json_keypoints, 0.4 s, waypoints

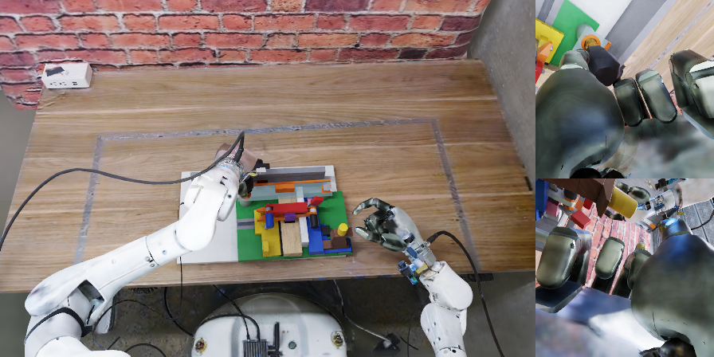R 391 -203 193, -1 87 49, -100 -1 0, 29, tips 41 -141 240, 43 -179 240, 32 -140 150, 53 -143 142, 67 -149 120. L 524 57 152, 2 0 -100, 100 -7 2, 40, tips -9 142 240, -9 195 238, 4 149 142, 22 154 132, 41 162 118. Camera 0 22 1123, 48 -2 -88, -5 -100 0
{"right": {"points": [392.4, -307.0, 133.8, 415.6, -202.4, 193.1, 366.7, -202.8, 192.8], "thumb": [41.2, -141.0, 239.6], "index": [42.7, -179.2, 239.8], "middle": [31.6, -140.3, 150.0], "ring": [53.2, -143.4, 142.3], "little": [67.0, -149.2, 119.7]}, "left": {"points": [522.5, 57.9, 272.2, 554.6, 55.1, 152.7, 494.3, 59.6, 151.7], "thumb": [-8.9, 141.6, 239.5], "index": [-9.0, 195.2, 238.1], "middle": [4.1, 149.1, 142.0], "ring": [22.1, 153.6, 132.4], "little": [40.8, 162.1, 118.0]}}

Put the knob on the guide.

{"right": {"points": [392.5, -307.1, 133.9, 416.5, -202.6, 193.2, 365.9, -203.0, 192.9], "thumb": [41.2, -141.5, 239.4], "index": [42.8, -179.0, 239.7]}, "left": {"points": [524.2, 60.4, 259.9, 535.5, 58.0, 140.1, 515.6, 60.0, 139.8], "thumb": [-8.9, 141.5, 239.6], "index": [-9.0, 195.1, 238.1], "ring": [22.1, 153.5, 132.5]}}
